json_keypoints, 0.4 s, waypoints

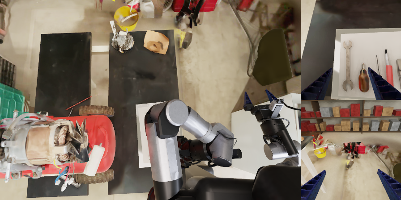R 442 -217 139, 96 15 -25, 15 -99 -2, 103. L 136 194 103, -16 64 -75, 98 16 -7, 75. Camera 195 291 1008, 21 1 -98, 4 -100 0
{"right": {"points": [327.4, -234.8, 168.3, 432.9, -155.6, 139.9, 451.7, -277.5, 137.6]}, "left": {"points": [155.4, 117.6, 193.5, 182.9, 201.8, 99.7, 89.8, 186.3, 106.2]}}

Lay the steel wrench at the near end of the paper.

{"left": {"points": [162.2, 111.5, 199.6, 204.6, 197.1, 105.5, 86.4, 177.5, 110.8]}}
